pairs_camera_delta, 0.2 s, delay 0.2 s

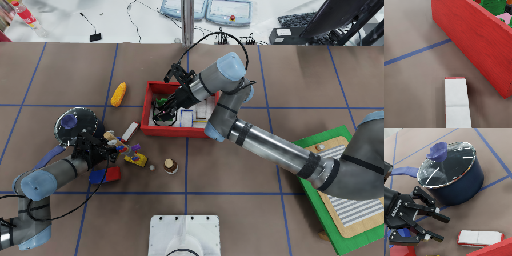R -120 -52 652, -76 37 53, 18 -66 73, 49. L -318 62 763, 35 -32 88, 86 48 -17, 41. Camera 788, 1 -36 -93

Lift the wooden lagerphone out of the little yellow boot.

R: position x=-15 y=+61 z=-46 rotation rx=+16.8 ry=-28.0 rz=-14.8 grip=+1
